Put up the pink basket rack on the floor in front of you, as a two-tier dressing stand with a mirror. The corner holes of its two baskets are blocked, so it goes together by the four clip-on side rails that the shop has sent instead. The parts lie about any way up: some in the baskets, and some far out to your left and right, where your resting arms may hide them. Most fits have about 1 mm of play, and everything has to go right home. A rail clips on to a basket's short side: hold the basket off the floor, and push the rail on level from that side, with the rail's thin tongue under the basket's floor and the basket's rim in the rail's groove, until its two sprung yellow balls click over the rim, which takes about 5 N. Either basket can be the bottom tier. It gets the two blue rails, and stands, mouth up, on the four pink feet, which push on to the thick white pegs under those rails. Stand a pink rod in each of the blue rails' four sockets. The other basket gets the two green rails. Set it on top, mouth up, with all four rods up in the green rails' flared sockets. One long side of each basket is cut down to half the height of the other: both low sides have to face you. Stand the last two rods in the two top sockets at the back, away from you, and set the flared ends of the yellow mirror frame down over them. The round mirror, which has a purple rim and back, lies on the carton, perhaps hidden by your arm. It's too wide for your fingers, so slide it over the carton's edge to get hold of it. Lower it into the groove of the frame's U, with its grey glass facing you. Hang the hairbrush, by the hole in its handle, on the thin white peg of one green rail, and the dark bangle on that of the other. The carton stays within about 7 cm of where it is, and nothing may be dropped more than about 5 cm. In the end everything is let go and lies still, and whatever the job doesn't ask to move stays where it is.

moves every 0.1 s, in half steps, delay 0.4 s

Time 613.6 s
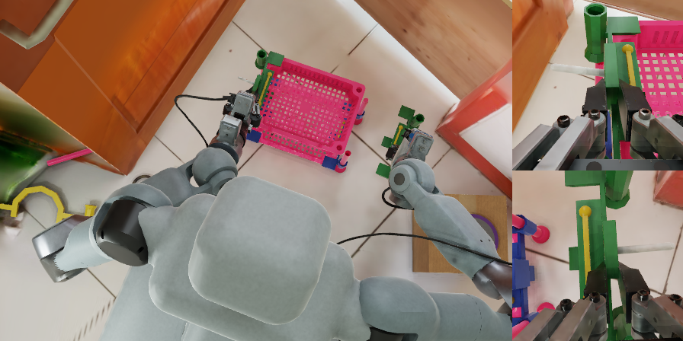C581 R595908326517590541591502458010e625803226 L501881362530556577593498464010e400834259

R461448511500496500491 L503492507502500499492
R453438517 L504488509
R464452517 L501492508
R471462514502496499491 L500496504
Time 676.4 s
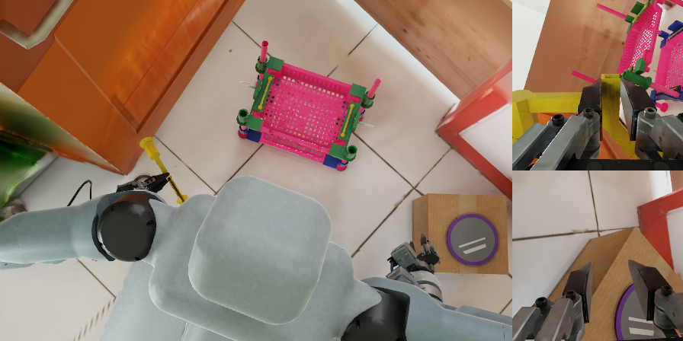C581 R598886265516579560566447553033e631750207 L452868307585502552519592465015e365781261

R506520467490490491500 L535476533497496486490e508522484
R509524458487488488500 L541476544491494484490e509526485
R508530449484486487500 L549466556492492481490
R505520465488490492500 L535474538497494486490
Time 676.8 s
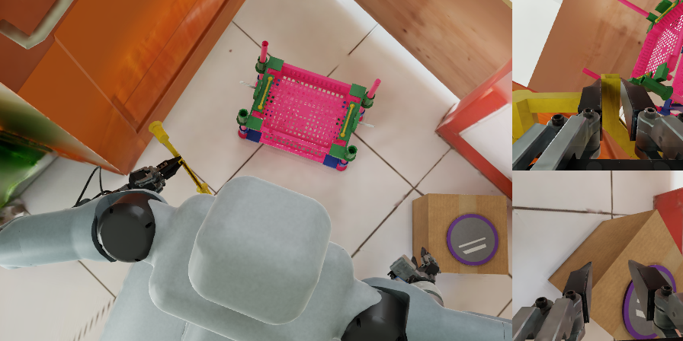C581 R600890257517583554557448563033e632750207 L460863316582496557531588463015e367785258

R506522467489492494500 L536476535495494487490
R508526462487486490500 L541478544492494486490e507526512
R509532453486486486500 L552468552492494481490e509532518
R507522469490492491500 L538478534495496487490
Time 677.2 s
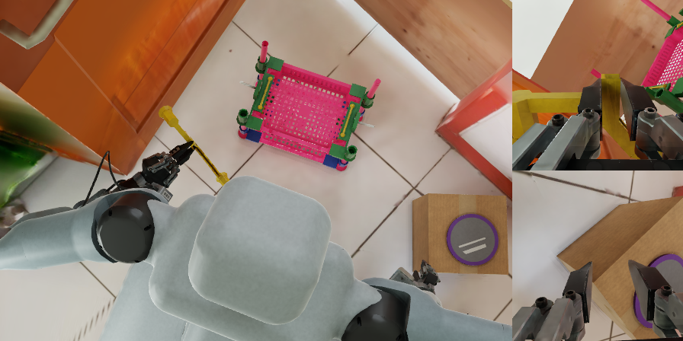C581 R601895248519586547548450573033e631753206 L467859325579491561541582460015e368790257

R505522470490492491500 L537476532495496487490
R508526467488486487500 L543476543491494484490
R507532454485486489500 L551466551492494481490
R508522471490492491500 L535474533495496487490e511524511
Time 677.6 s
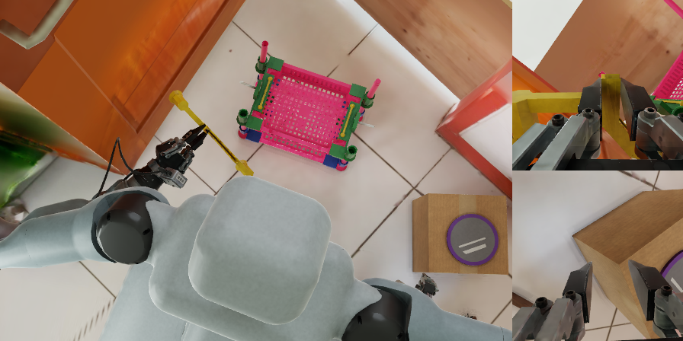C581 R602900240521589540538455581033e631756203 L475856333575487565550575457015e370796258

R508520473492490490500 L535472533492496486490
R507526469489486489500 L544472540489494483490
R513534458487486495500 L551462546490492480490
R511520474492492497500 L532474526495496487490
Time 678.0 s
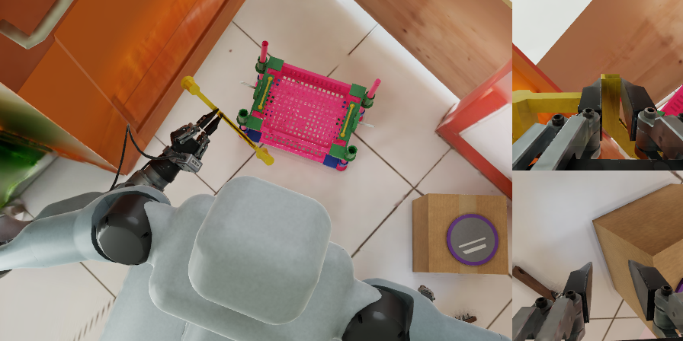C581 R604905233525591534527460587033e630760198 L482852341571484569559567455015e373802258

R507506491 L512486508
hold
hold
hold
